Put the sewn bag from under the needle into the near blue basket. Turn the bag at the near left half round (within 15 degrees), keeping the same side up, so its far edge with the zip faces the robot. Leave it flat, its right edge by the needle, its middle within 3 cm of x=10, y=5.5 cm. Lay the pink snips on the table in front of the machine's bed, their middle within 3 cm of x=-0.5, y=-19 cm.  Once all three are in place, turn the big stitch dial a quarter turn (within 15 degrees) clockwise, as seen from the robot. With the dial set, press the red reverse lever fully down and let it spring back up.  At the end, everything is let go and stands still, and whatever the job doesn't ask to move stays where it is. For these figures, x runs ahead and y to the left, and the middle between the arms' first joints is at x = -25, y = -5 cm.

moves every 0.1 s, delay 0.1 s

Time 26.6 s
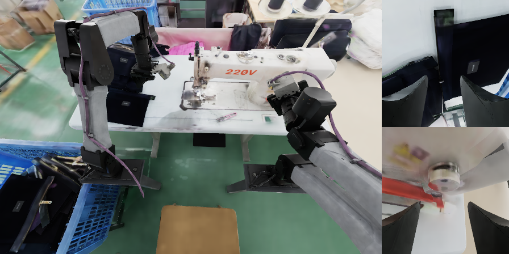C562 R594608340528525593570428498063 L439623370493597478484477404043

L505504494496500499500
L504504495497500499500
L503503498
hold
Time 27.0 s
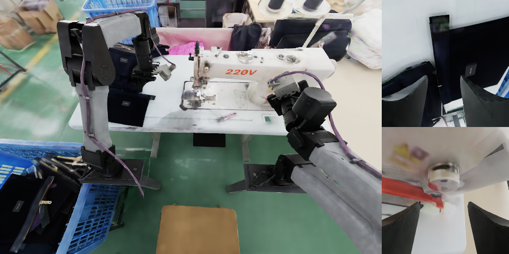C562 R594608340528524593569428498063 L441625368494597475484474405043

hold
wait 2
L499508498
L498515496
L497527492
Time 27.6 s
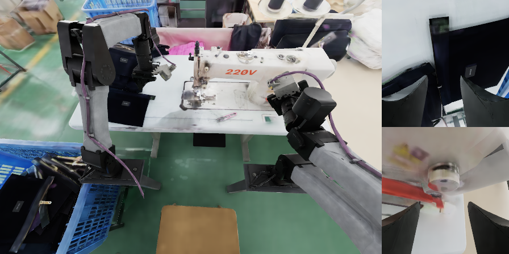C562 R594608340528524593569428498063 L441626368495597475484474405043

L496532489
L496529489499499500500
L496524490
L497519493
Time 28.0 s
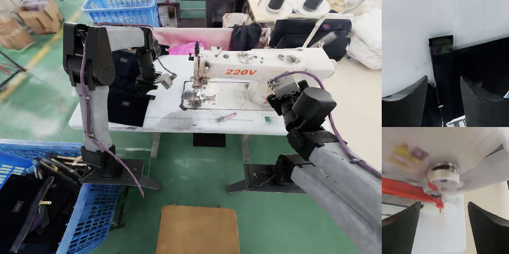C562 R594608340528524593569428498063 L440636366495596474484473405043

L497517493
L497511494
L497511494
L497511494
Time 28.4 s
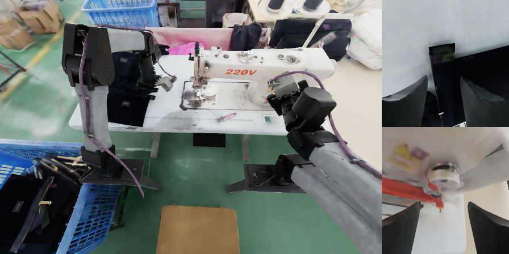C562 R594608340528524593569428498063 L440639366495597475484475405043

L497511494
L497511494
L497511494
L497511494
L497511494
L497511494498499501460
L497511494499499501460
L497510493498499501478
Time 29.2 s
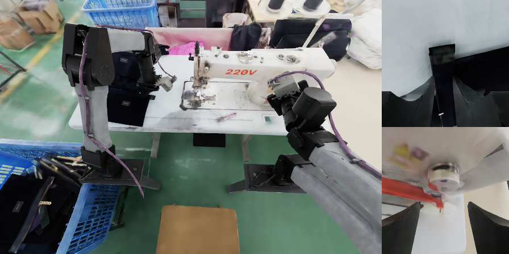C562 R594608340528524593569428498063 L440639366495597476484475404016

L497512492497499500492
L497511492497499500492
L497511492497499501492
L497510492497499500492
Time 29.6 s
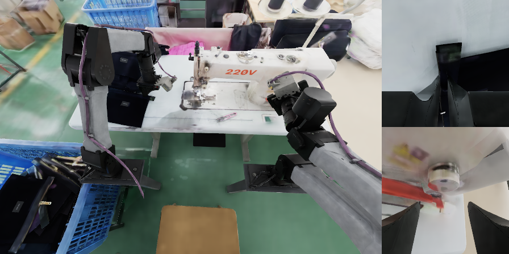C562 R594608340528524593569428498063 L440639366495597476484476404009

L497510492497499500492
L497510492497499500492
L497510492497499500492
L497510492497499500492
L497510492497499500492
L497510492497499500492
L497510492497499500492
L498502495497499501492
L499494497497499501492
L506491506498490500492
L512489514499482500492
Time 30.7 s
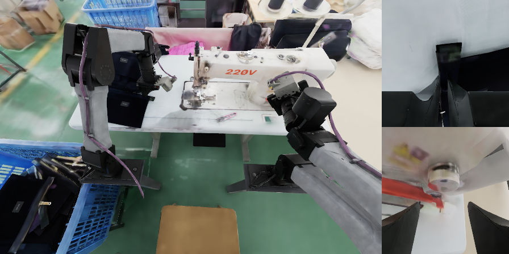C562 R594608340528524593569428498063 L440638366494596474484474405009

L517491523502468500492
L518493524503456500492
L512495520502448500492
L505496515500444500492
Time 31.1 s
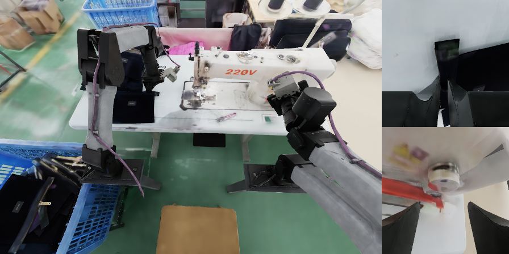C562 R594608340528524593569428498063 L446637373502597474511474404009

L495495510500442500492
L489494507500441500492
L487494502500441500492
L486492494498441500492
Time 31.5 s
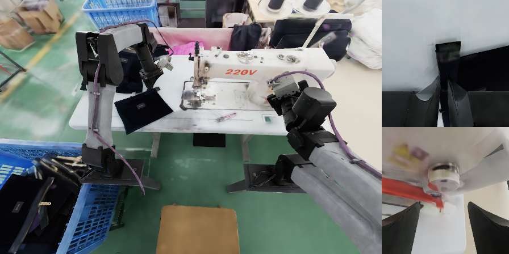C562 R594608340528524593569428498063 L445638376515597480559475423009

L485491487498442500492
L486491481497442500492
L488491475497442499492
L490491471497442499492
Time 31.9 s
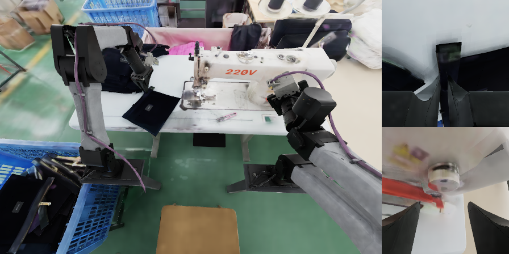C562 R594608340528524593569428498063 L440638373523597492591475466009

L494491466497442499492
L497491463497442499492
L502491461497442500492
L504491460498441500492
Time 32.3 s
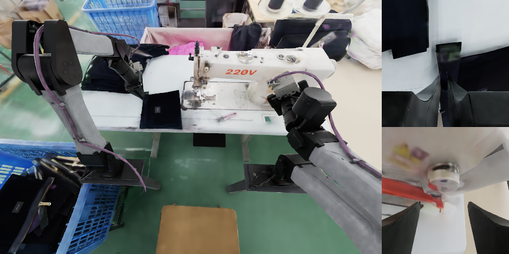C562 R594608340528524593569428498063 L438638362526597505595474519009

L505491464498440501492
L506491468498439502492
R501501506 L509492478499440502492
R503502512 L510492486500439503492
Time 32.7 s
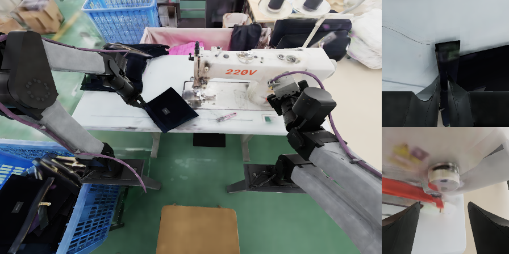C562 R594607341528524593570428497063 L442637348521597515570475566009

R505506519 L514495497501443503492
R508505523 L517497504502447503492
R507503523 L516499509503458503492
R505498523 L512499510503466503492
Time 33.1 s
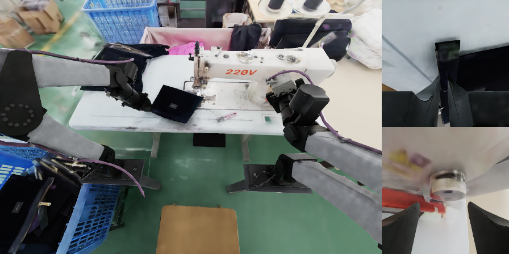C562 R596611346530525592569428497063 L450637343511598519533478592009

R502497516 L502497510504477503492
R501496510 L496497509504484503492
R500495505 L492497508504490503518
R500496504 L493497507504493503518
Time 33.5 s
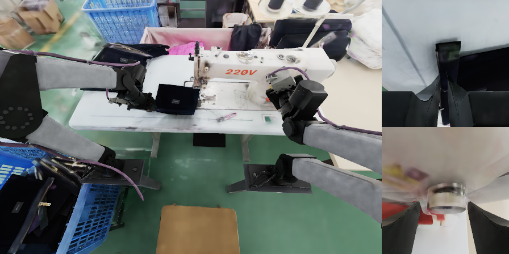C562 R597611350529525592569428498063 L454638344507598521514479597010

R500495504 L493497506504495503514
R500495504 L493497505504496503500
R500495504 L494498503503497503500
R500495504 L496497502502499502500
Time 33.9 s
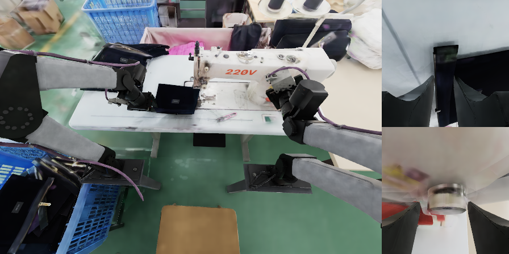C562 R597611350528526592569428499063 L453638345504597522511477597025

R500495503 L498497502
R501496502 L499498501
R501497501
hold
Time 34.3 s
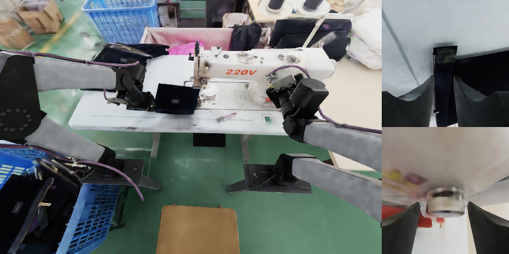C562 R597611351528525593569428499063 L452637346502597524510476597025

hold
hold
R500499500500500500471 L501490499
R500499500500500500471 L501480500
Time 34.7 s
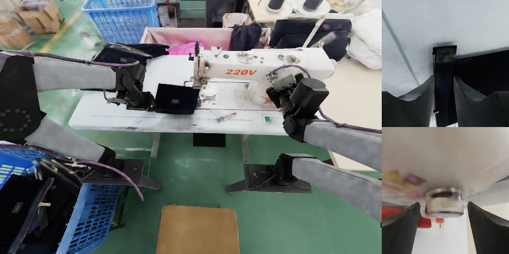C562 R597611351528525593569428499056 L452637346502597524510476596025

R500499500500500500484 L501464501
R499501500500499500488 L503450508
R499501500500499506488 L497439510500504501540
R498501500500499512488 L490436508496507503540
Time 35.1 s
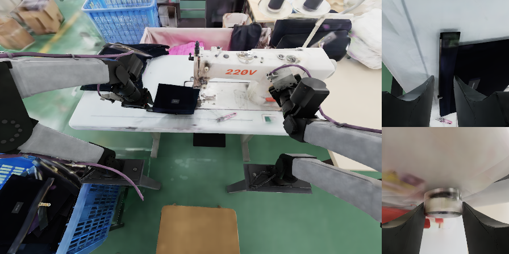C562 R597610351528525592570428498046 L451627342501598520511480597034

R498501500501499526490 L481436505491512506526
R497501500502499537490 L473437504488515508506
R496501500504500546490 L477453505489514507500
R495501500504500551490 L482469507492513505500
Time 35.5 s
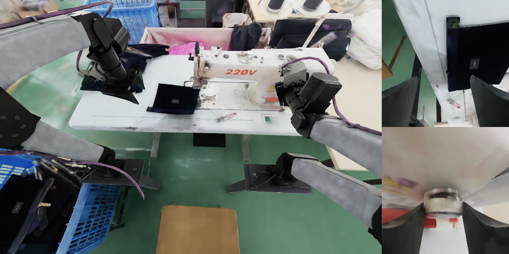C562 R597610351520533592587450499046 L445605341495600507520495598069

R495501500504501553490 L489485506496509503500
R495501500503501555490 L493494506498506502500
R495500500503501556490 L496498505499503501500
R495500500502501556490 L496499505
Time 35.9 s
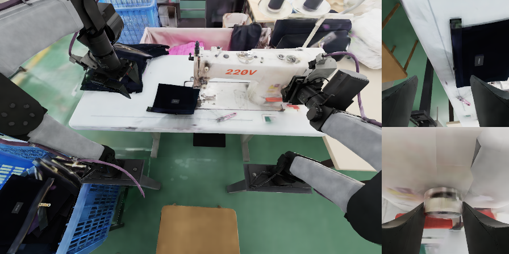C562 R596610351500536593600502499046 L442600341493600503529499596069

R495500500501502555490 L497499505
R495500500501502554490 L497499505
R495500500500502544490 L498499504
R495500500499501534490 L498500502
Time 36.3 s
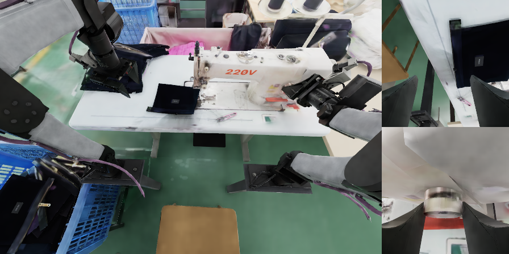C562 R596610351482529594584555499046 L442600342492600502529500596069

R496500500499502521490
R497500500499502513490
R497500500499502507516
R498500500499502505516
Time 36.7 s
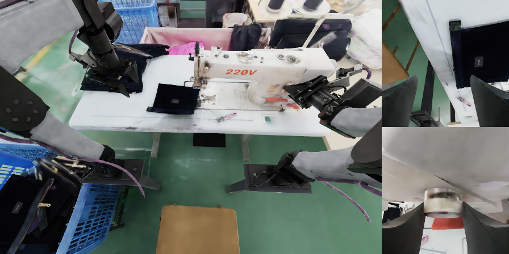C562 R596610351478525594571570499048 L441600342492600502530500596069

R498501500499502504512
R498502500
R498503499
R498504498
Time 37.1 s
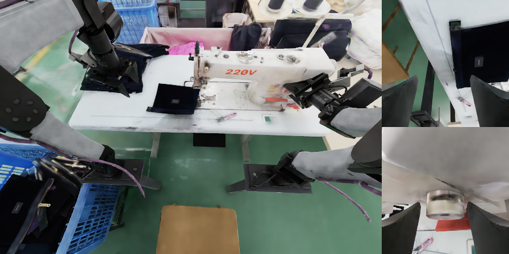C562 R596609352478524595569573497061 L441600342492600502530500596069

R498504498
R498504498
R498503498
R498502499
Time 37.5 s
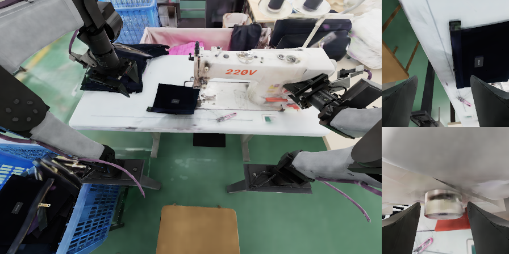C562 R596610351479525595568573496061 L441600342492600502530500596069

hold
hold
hold
R501497491
R503495481
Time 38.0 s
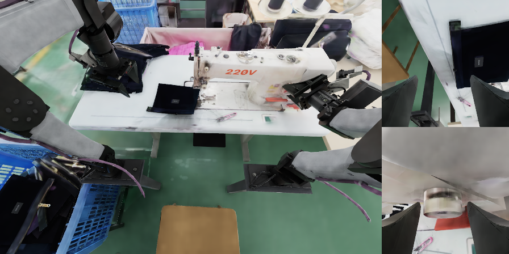C562 R596610351479525594568573496061 L441600342492600502530500596069

R505491469501499498500
R506488462502498496500
R492491470500495482500
R479495481499492469500
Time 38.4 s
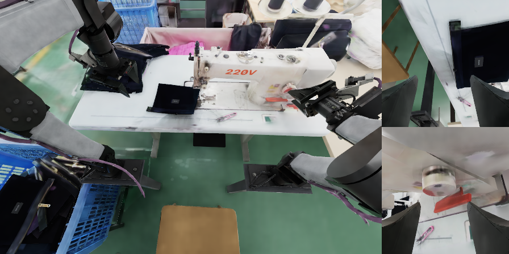C562 R597609341482529594567574490061 L441600342492600502530500596069

R471500493497491454500
R471508499494494446500
R483515512493500448460
R500519524493506453460
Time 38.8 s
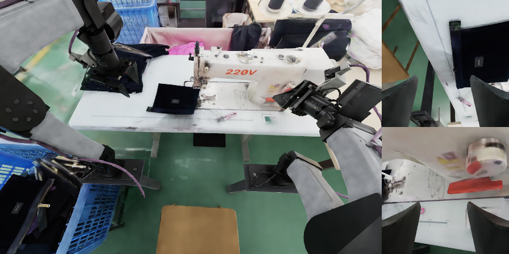C562 R581607338480537591592540504053 L441600342492600502530500596069

R516520527494511465460
R524516525494513474478
R523506516497511484490
R517496510500507490500
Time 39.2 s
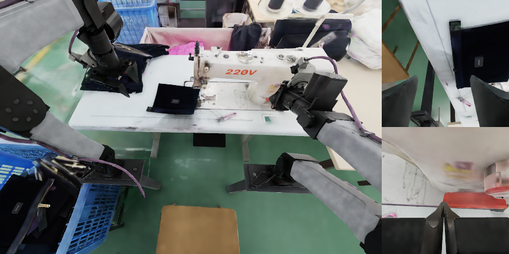C562 R579615345496548588600507501000 L441600342492600502530500596069

R511488508502504495500
R507489507502502497500
R504489507502501498500
R504489507
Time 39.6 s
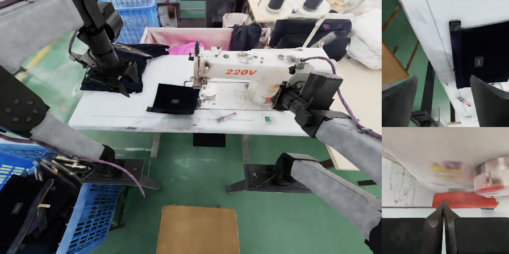C562 R582616346502549587600502497000 L441600342492600502530500596069

R503490506
R502495503
R501498501
hold
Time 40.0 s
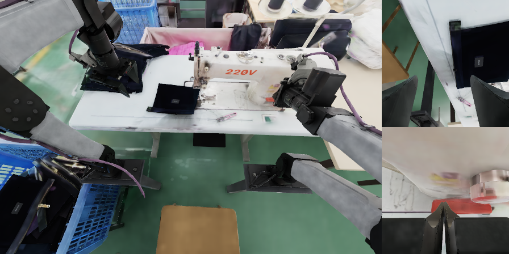C562 R583613347502547588600500497000 L441600342492600502530500596069

R501506500
R501513499
R501523495498500500500
R500535488495500501500
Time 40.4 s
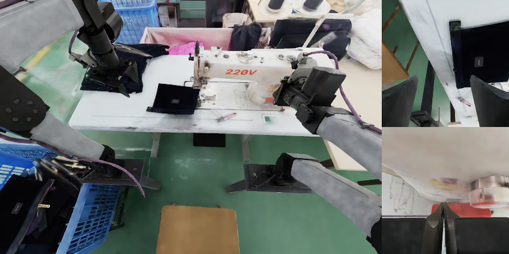C562 R583613349503544590600500497000 L441600342492600502530500596069

R500543482491500501500
R500542481491500501500
R500544479490500501500
R499551474487500502500
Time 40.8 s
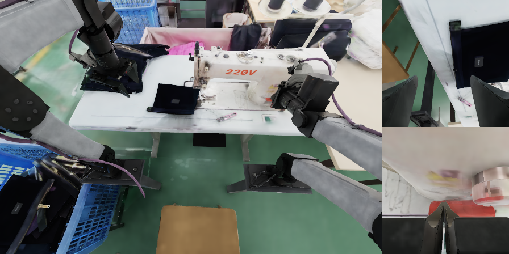C562 R583617349503543590600499497000 L441600342492600502530500596069

R499555470485500502500
R498562466482500502500
R498566463481500502500
R497570460479500502500
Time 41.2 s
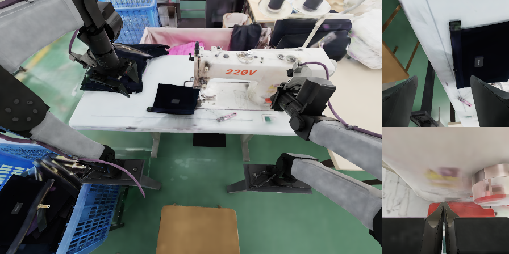C562 R583619349503541591600499497000 L441600342492600502530500596069

R497571457478501503500
R497570456477501503500
R497567457477501503500
R497566456477501503500
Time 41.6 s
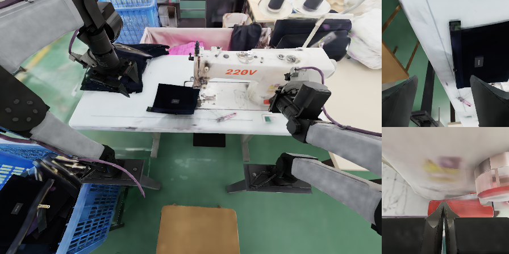C562 R583622348503540592600498497000 L441600342492600502530500596069

R497565456476501503500
R497564456476501503500
R497564457476501503500
R497564456476501503500
R497565456476501503500
R497565456476501503500
R497555460478501503500
R498545464479501503500
R498526470482501503500
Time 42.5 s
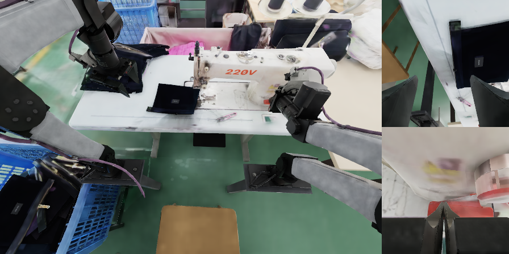C562 R583622348503540591600498497000 L441600342492600502530500596069

R498504480487501503500
R499483486494501502500
R500465492501501501500
R502452484502501501540
